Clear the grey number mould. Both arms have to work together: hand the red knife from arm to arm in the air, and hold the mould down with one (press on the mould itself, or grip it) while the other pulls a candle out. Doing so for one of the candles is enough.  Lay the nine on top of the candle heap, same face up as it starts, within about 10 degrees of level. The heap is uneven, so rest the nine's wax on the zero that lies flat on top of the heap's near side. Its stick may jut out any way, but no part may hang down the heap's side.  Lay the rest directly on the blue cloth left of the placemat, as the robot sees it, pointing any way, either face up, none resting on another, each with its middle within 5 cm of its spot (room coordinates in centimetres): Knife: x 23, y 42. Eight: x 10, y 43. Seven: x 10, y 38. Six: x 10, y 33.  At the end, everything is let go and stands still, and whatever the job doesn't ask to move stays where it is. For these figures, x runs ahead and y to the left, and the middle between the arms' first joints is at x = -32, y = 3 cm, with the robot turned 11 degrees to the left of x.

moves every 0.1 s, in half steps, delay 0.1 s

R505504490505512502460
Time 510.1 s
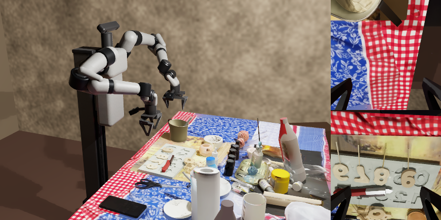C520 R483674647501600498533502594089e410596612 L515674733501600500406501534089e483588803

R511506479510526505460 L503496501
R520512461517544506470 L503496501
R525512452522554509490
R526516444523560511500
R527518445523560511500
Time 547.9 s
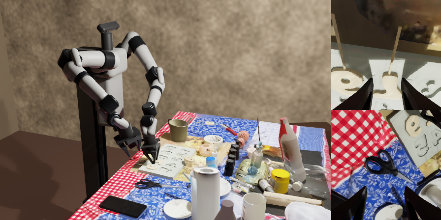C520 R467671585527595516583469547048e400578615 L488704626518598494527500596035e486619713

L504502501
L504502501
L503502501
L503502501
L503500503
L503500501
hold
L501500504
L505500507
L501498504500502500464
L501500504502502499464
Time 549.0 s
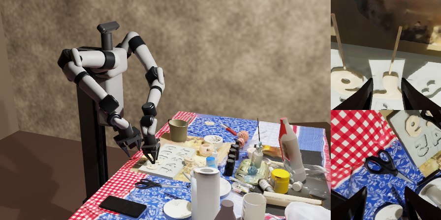C520 R467671585527595516583469547048e400578615 L488704626519598495527500596029e486619713

L499500503500500500479
L498498501500500500481
L498500501500500500481
L498500501500502500481
L503492501
L505486502
L504478505
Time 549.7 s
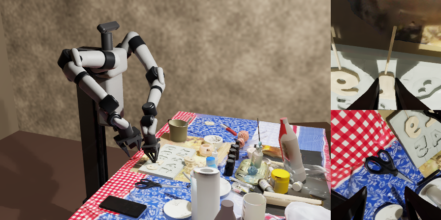C520 R467671585527595516583469547048e400578615 L488704627519598495527500596019e487619714

L508472505
L516450513
L520428520
L532400535499496498490
L544388550501494497490
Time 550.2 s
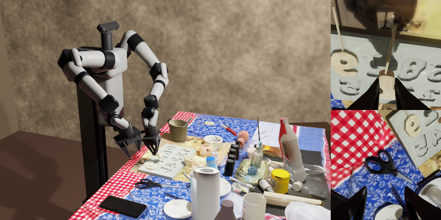C520 R467671585527595516583469547048e400578615 L489692631517598495529500596019e493613720

L563392573501490497490
L572404586501488497490
L580420601501488497490
L582430606501488496490e521418603
L582442613501488497490e508418604
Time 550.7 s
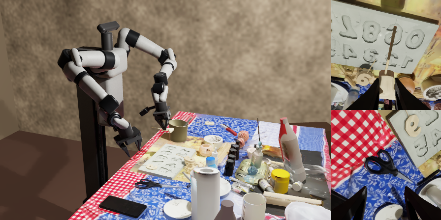C520 R467671585527595516583469547048e400578615 L502668650517599496521500598019e503598741

L585446609499490496490
L582460615499490498490
L583468617499488498490
L583478617499488498490
L581486617499490498490
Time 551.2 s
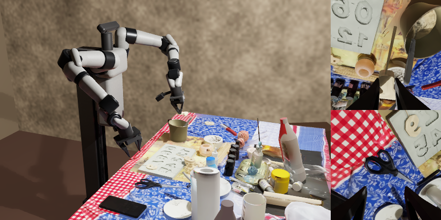C520 R467671585527595516583469547048e400578615 L522659679518598499512499599019e501584767

L579500618499490498490
L581506615499490498490
L582522613499490498490
L585536616499488498490
L573560612500488500490
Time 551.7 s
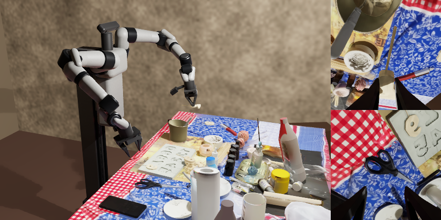C520 R467671585527595516583469547048e400578615 L541661708519598499506500600019e495581783

L567572607501490502490
L559588591501492502490
L554602583500492500490
L535620562
L524628547
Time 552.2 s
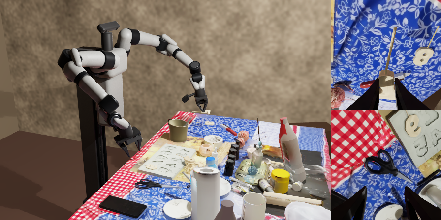C520 R467671585527595516583469547048e400578615 L557681733520598502497499600019e495589788

L511610519
L508590510
L508560504
L506540500
L502520495
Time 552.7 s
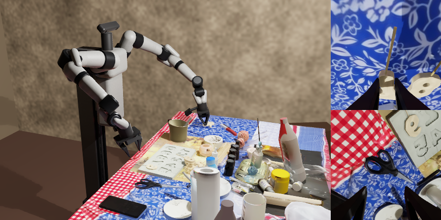C520 R467671585527595516583469547048e400578615 L561704740519598502497499600019e498602784

L502506495
L502500495
L503500497
L503500497
L503500497
hold
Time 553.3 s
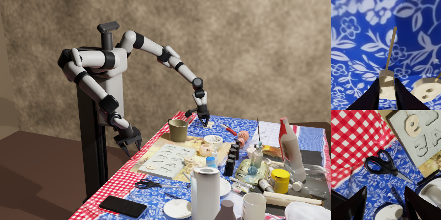C520 R467671585527595516583469547048e400578615 L561705740519598501498499600019e498603783

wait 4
L500500500500498500520
L500500500500498500520
L500500500500498500517
hold
hold
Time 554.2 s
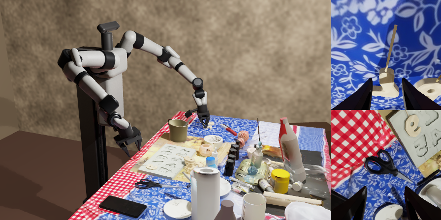C520 R467671585527595516583469547048e400578615 L561705739519598501498499600037e498603783

hold
hold
L503488503
L507476506
L508454505
L508434505
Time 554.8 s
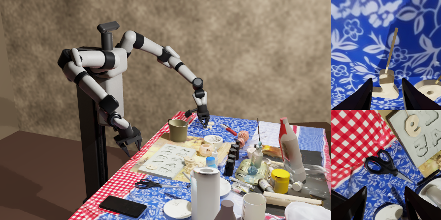C520 R467671585527595516583469547048e400578615 L560704740517598501496500600037e498602783

L499404485
L484388468501504497500
L466382442501508496500
L460384432500508494500
L448400417500508494524
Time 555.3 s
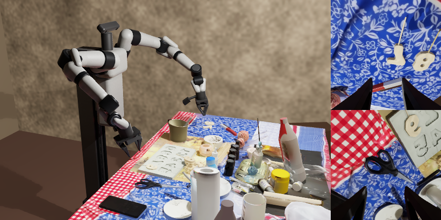C520 R467671585527595516583469547048e400578615 L556681731518598500499500600037e496589787

L440414407499508492524
L430432396500512494513
L427442393500512494500
L423454383498512494500
L417462379498512494500
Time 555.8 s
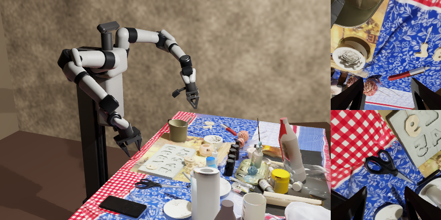C520 R467671585527595516583469547048e400578615 L540662707523597499505500600060e495581784

L417474379500512494500
L414480376501512496500
L414488376499512496500
L412492375498512494500
L410502377500514494500
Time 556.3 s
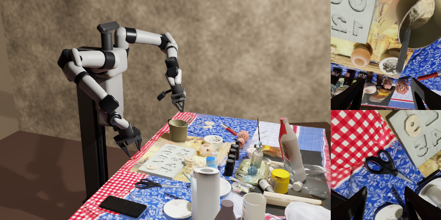C520 R467671585527595516583469547048e400578615 L521657677527596496512501599060e501583767

L412508377500514494500
L419520378500510494500
L420528380501510496500
L416540382501512496500
L418546381498512494500e460522372
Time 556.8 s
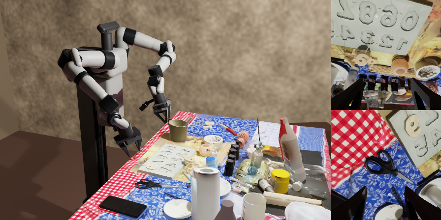C520 R467671585527595516583469547048e400578615 L501661646532595493522500598060e501591738

L421562388499512496500e446526377
L425568389499512496500
L437582404497508499500
L445596420497508499500
L459582445498506501500
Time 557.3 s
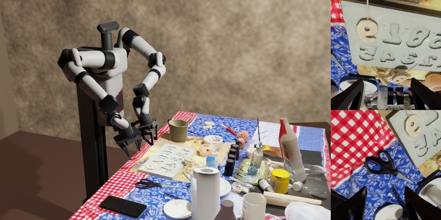C520 R467671585527595516583469547048e400578615 L486679621535593491527499596060e488600711

L469562462
L480530475
L490508489
L497500497
hold
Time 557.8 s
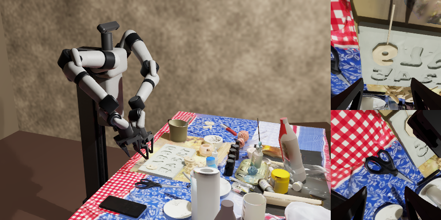C520 R467671585527595516583469547048e400578615 L482690615534594491528500596060e480608703

hold
L501518496
L501538496499504498500
L501556497500504500500
L501560496500504500500
L499548496
